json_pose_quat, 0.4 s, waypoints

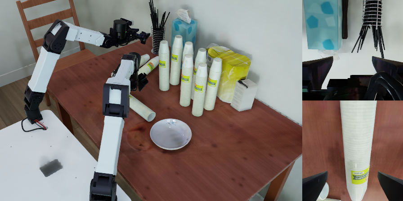R 403 86 83, 19 24 -95, -98 -4 -21, 80. L 638 311 238, 97 17 -16, -17 98 -3, 77. Camera -237 -854 988, 48 60 -64, 78 -62 0
{"right": {"position": [0.403, 0.086, 0.083], "rotation": [0.155, -0.721, 0.675, 0.012], "gripper": 0.080}, "left": {"position": [0.638, 0.311, 0.238], "rotation": [0.646, -0.077, 0.759, 0.044], "gripper": 0.077}}

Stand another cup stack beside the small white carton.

{"right": {"position": [0.406, 0.094, 0.027], "rotation": [0.146, -0.724, 0.674, 0.020]}, "left": {"position": [0.638, 0.311, 0.239], "gripper": 0.078}}
